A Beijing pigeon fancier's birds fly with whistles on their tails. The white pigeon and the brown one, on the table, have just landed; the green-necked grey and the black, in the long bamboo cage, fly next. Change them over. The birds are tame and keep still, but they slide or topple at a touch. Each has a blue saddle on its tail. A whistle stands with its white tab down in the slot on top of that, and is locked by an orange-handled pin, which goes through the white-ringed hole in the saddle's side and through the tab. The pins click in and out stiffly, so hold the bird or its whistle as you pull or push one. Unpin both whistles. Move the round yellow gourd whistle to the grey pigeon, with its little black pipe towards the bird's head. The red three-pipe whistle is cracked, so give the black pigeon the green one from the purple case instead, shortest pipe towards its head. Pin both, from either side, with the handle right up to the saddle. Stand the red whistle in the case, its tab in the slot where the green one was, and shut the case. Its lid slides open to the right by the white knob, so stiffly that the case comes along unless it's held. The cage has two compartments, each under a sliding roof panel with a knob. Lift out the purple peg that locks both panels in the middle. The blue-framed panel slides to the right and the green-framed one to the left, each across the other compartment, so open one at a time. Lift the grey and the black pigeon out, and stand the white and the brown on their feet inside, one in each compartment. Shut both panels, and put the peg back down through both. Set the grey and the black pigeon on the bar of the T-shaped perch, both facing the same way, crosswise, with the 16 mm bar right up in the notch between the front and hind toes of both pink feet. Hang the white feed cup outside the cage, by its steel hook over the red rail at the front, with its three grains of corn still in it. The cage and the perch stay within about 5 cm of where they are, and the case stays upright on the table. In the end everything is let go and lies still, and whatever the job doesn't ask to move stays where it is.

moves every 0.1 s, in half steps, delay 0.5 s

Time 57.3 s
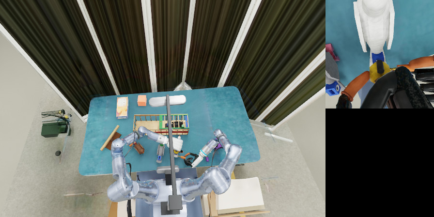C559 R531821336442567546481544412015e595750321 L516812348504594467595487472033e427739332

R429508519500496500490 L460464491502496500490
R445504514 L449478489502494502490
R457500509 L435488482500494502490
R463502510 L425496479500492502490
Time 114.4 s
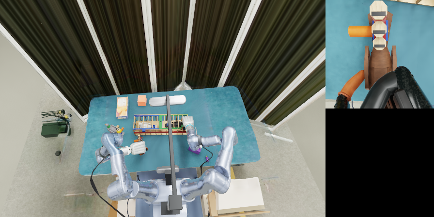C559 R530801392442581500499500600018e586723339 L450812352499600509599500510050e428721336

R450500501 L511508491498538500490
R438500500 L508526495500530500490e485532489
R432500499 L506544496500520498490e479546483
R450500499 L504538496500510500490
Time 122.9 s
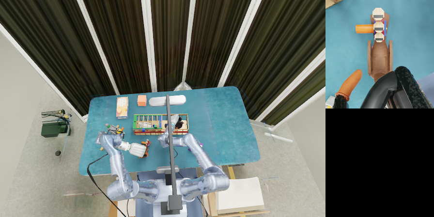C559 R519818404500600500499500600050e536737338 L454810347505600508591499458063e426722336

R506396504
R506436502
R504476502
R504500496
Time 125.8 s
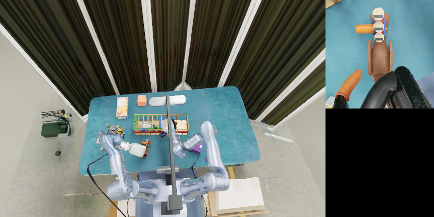C559 R505789382501600499441501581050e556712346 L454810347505600508591499458063e426722336

R471544452500462498490
R482528469500476500490
R484530473500478500490
R478538466502472500490
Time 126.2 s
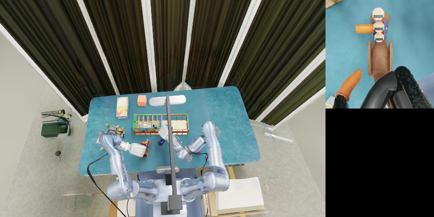C559 R499793372501600499422501562050e560714346 L454810347505600508591499458063e426722336

R482536467498478500490
R482534471498478502490
R480534473500474502490
R484536467500476500490
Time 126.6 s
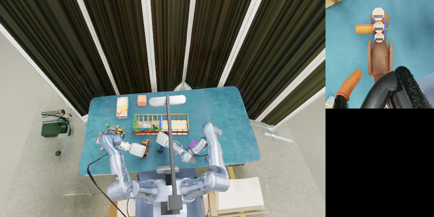C559 R495800364502600500410502543050e563718345 L454810347505600508591499458063e426722336

R489532481500486500490
R494530494
R498528496500498500490
R498522496
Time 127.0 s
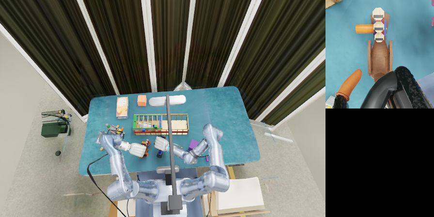C559 R490808357502600500404502526050e564723345 L454810347505600508591499458063e426722336

R498518496500498500490
R498514500
R498514500
R500514498500498500490
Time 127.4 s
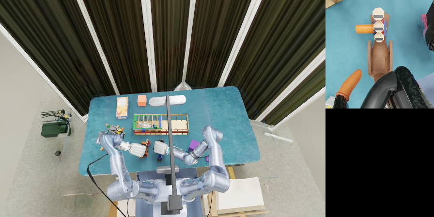C559 R488814354502600500402502517050e565727344 L454810347505600508591499458063e426722336

R498514498
R500508500
R500502500500500502526
R502502500498500502526
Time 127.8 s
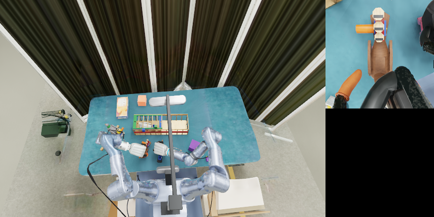C559 R488818353503600500401503516050e565730344 L454810347505600508591499458063e426722336

R502502500498500500521
R502500502500502500506
hold
hold
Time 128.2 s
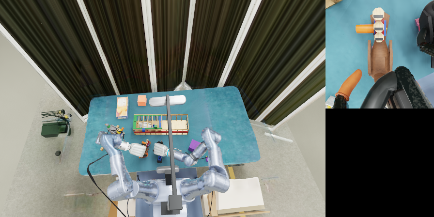C559 R488820353502600501401502515050e564732343 L454810347505600508591499458063e426722336

hold
hold
hold
hold
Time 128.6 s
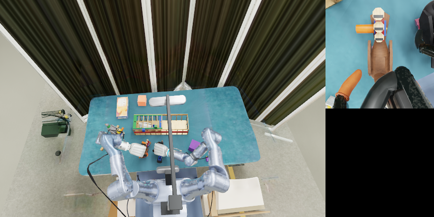C559 R488821353502600500401502514064e565732343 L454810347505600508591499458063e426722336

hold
hold
R500474500
R500448500
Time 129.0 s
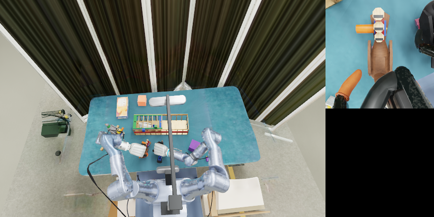C559 R488820353502600500401502515064e565732343 L454810347505600508591499458063e426722336

R520448507 L514486523506494494500
R542466509 L527470546515490489500
R556476508 L532460558519488485500
R536486502 L522472538511492489500
R542496503 L522472538511490489500
R556502500 L527466548515488487500
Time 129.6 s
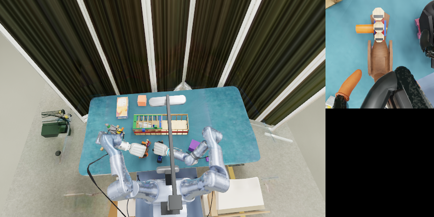C559 R488814352502600500401502515064e566727344 L454810348505600508591499459063e426722336

R570504505 L530460558517488485500
R546502501 L519474539511492489500
R546502501 L520472537511492489500
R556502500 L523464546515488487500e490490497
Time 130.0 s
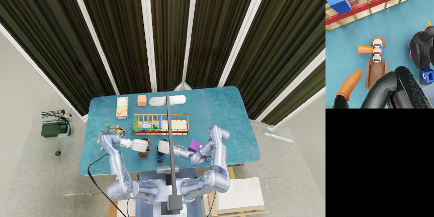C559 R496810354501600500401501516064e574721343 L459804356513598518593494465063e426720336

R572504505 L528456556517486485500e490488497
R548502503 L516474535511490491500
R536502502 L516472537511490489500
R534502498 L519464547513488487500
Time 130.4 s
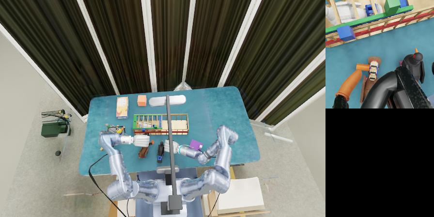C559 R507810355501600500401501516064e584718340 L464798365519594528595489471063e425719336

R544504501 L524456556517486483500
R536504500 L522456556519486483505
R528504502 L522456554517484483505
R524504500 L521458551515484485500
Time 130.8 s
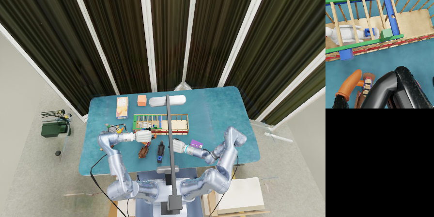C559 R517809355501600500401501516064e592715336 L468791374525589538596483477063e424718335

R520504499 L519456549515484483500
R518504499 L517454551515484483500
R514502501 L513456547513484485500
R510502501 L509454547515484483500
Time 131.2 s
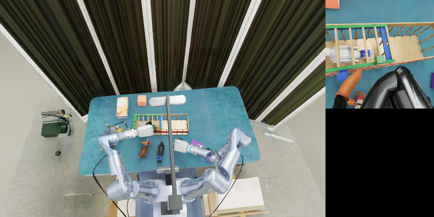C559 R523809356501600500401501516064e595713333 L472782385530581551595475484064e424718335

R504500500 L507450547515482481500
L505456542513484483500
L499454542511484483500
L495448544513480483500
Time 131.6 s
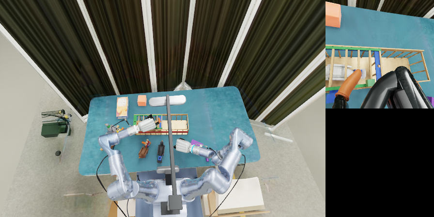C559 R527810356501600500401501515065e597712332 L476773395532571563594466492065e425719336

L493454538511482485500
L492456536509482483500
L485450539511478481500
L488460531509482485500
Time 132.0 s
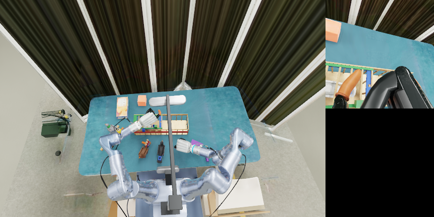C559 R527810356501600500401501515065e597712332 L476763404532560573589455498065e426720336

L482464529507482482500
L474456534509476479500
L480468525507482484500
L476472522505482482500
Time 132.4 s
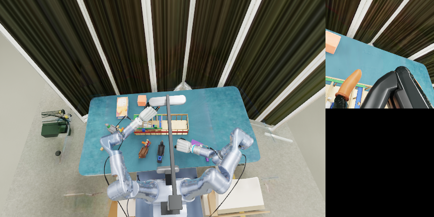C559 R528810356502600500401502515065e597712331 L474753412527550582583445506065e426721336

L464464528507474478500
L452460531508468474500
L452464527506470474500
L447474520504470472500
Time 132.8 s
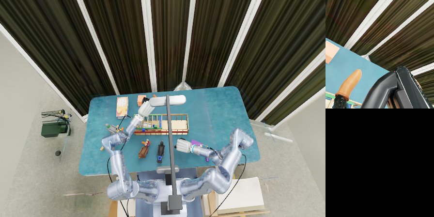C559 R528810356502600500401502515065e597711331 L470744419521542589574434514065e427722336

L443478516504470472500e502516498
L443488512500468474500
L441496508498468474500
L446506502496470474500
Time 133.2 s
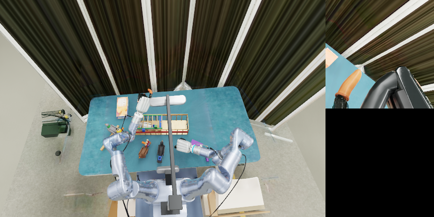C559 R528810356502600500401502515065e597711331 L462737424509535593560423523065e429724336

L446510500496470474500
L448518495494470474500
L449526491494468474500
L451536485490470473500
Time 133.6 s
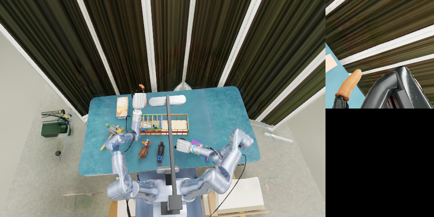C559 R528810356502600500401502515065e597711331 L450733427494533594538413532065e430726336

L453542481488470475500
L455548477488472475500
L462552473486472473500
L466556468484472475500
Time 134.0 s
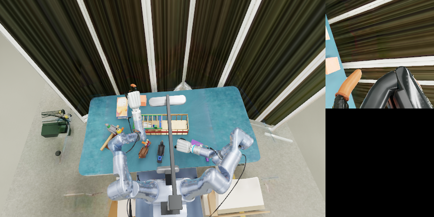C559 R528810356502600500401502515065e597711331 L438735427480538590514410541065e432728336

L474558466484474475500
L487540479489484485500
L492538475489486485500
L490550465485480481500
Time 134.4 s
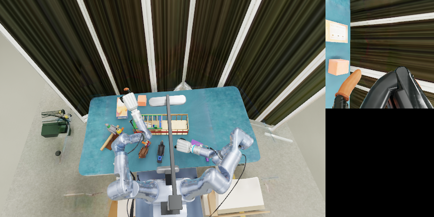C559 R528810356502600500401502515065e597711331 L428743423470550581489413549065e435731336

L494544472487484485500
L500544470487486485500e506518494
L497552460483482483500e506520494
L500548466485486483500
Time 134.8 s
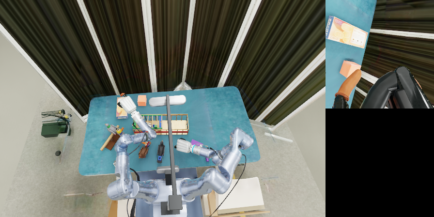C559 R528810356502600500401502515065e597711331 L423752417466561571469421553065e438733336

L504550464485488485500
L509554458483486483500
L509552460483486485500
L513548459483486485500
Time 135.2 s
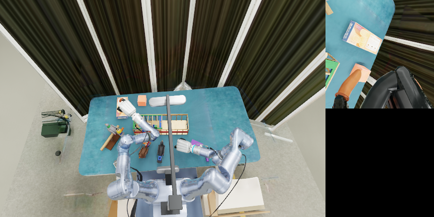C559 R528810356502600500401502515065e597711331 L422761411465572560454431556065e440735336

L515552451481486483500
L517548455481488485500
L519544453481488485500
L523544449479488483500
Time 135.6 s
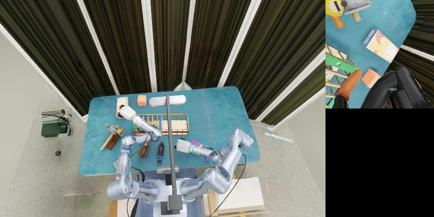C559 R528810356502600500401502515065e597711331 L422771403469582549441443557065e442737335

L523542451481490485500
L529540450481490485500
L532542446479490485500
L532540446479490485500
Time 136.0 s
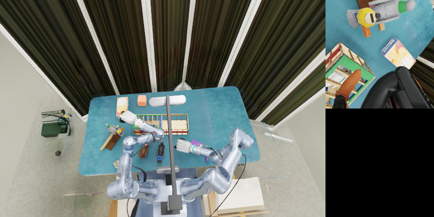C559 R528810356502600500401502515065e597711331 L425780395474590535430457557065e444738335

L534536444479490485500
L538534444479490485500e518494501
L538534442479492485500e518492503
L520520465486496493500
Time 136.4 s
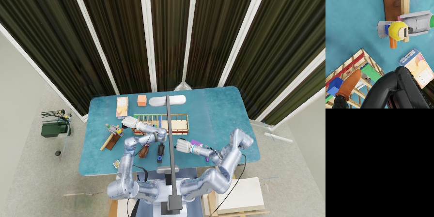C559 R528810356502600500401502515065e597711331 L430788385483596521422473556065e446739334

L522516467486496493500
L533524454483494487500
L542532441479492485500
L527520462487496491500
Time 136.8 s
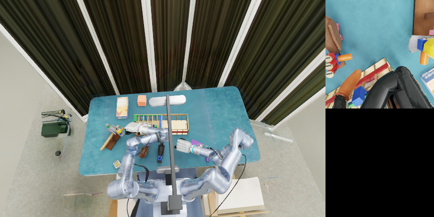C559 R528810356502600500401502515065e597711332 L437796374493600506416491553065e449740334

L526520464487496491500
L533524454483494489500
L535526450481492487500e512490503
L527520460485494489500e508486505
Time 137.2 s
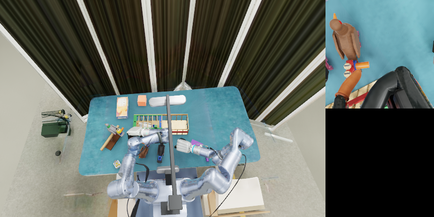C559 R528810356502600500401502515065e597711332 L443800365500600495414503550065e451739334

L518518473490498493500
L513520481494498496500
L511522483494498496500
L509520485494498498500e510488503
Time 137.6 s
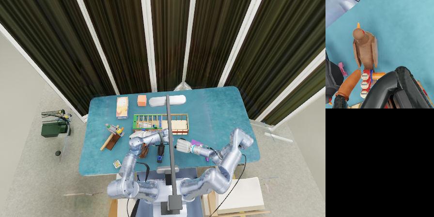C559 R528810356502600500401502515065e597711332 L449805357508598484412515546065e453739334

L509516487494498498500e510482505
L507510492
L504508494498498498500
L507510492
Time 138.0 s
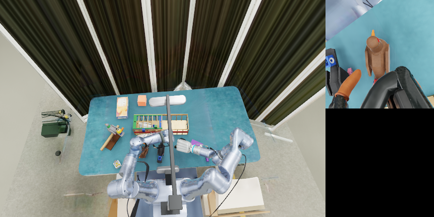C559 R528810356502600500401502515065e597711332 L452809352514597479412522543065e454738334

L507512490496498498500e508486505
L505510490e508480507
L500502498
hold
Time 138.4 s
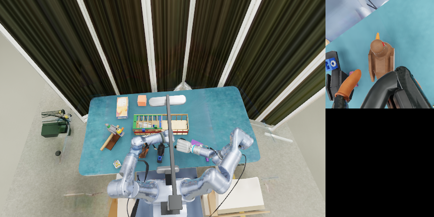C559 R528810356502600500401502515065e597711332 L454811350515596476412524541065e456737335

hold
hold
hold
L500520500
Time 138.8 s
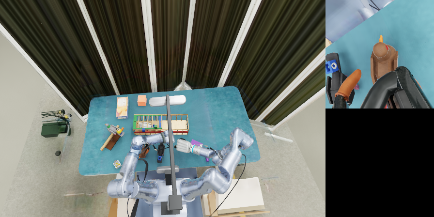C559 R528810356502600500401502515065e597711332 L455813348517595474412526540065e457735335

L498542500
L498542498
L498530496
L498516498498500500460
L500506498498500500460e506494500
L500502500500500500460e506490502
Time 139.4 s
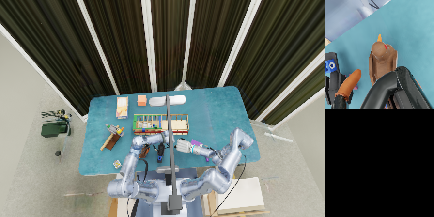C559 R528810356502600500401502515065e597711332 L455816349517595475412526539065e457736335

L502502498500500500460
L502502498498500500460
L502490498
L500478498
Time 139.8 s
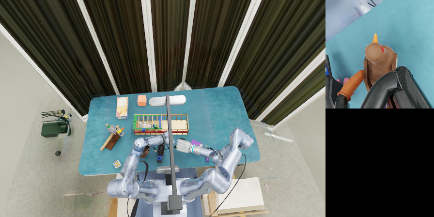C559 R528810356502600500401502515065e597711332 L455821348517595474412526539052e459738333

L498450500
L498432502
L498454502
L498484502e496480506
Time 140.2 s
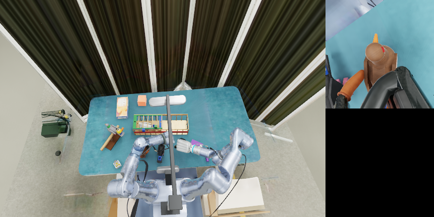C559 R528810356502600500401502515065e597711332 L455820348517595474412527539052e459736334

Le500488504
hold
hold
hold
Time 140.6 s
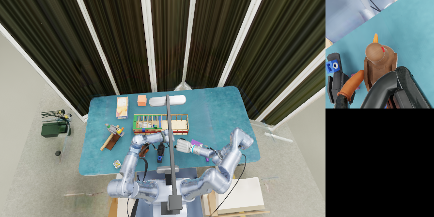C559 R528810356502600500401502515065e597711332 L455811348517595473412527539052e457732336

hold
R530492502 L509488509502512500490
R558484506 L517478515502524500490
R569482511 L517474519500526500490
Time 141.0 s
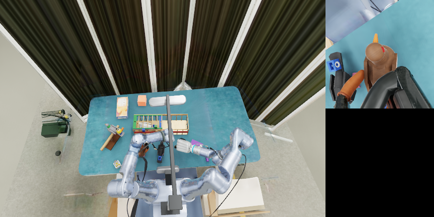C559 R528810356502600500401502515065e597711331 L455811348517595473412527539052e457730337

R566480508 L517474519500526500490
R570478507 L519476521502526500490e514462503
R568478509 L519478519502526500490e516462503
R566478508 L519478519500526500490
R566478506 L519478517500528500490
R564480506 L519480517500526500490
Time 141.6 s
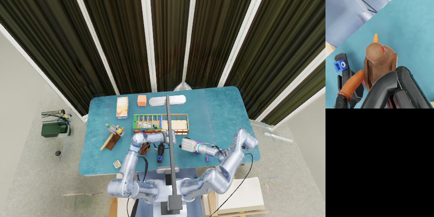C559 R538807356502600499401502515065e600706328 L458807351513595471419527551052e458726337

R558482506 L521480519500530500490
R554482504 L527478522502536500490
R544484503 L529476522502540500490e508464499
R532488502 L529478522500540500490e504464498
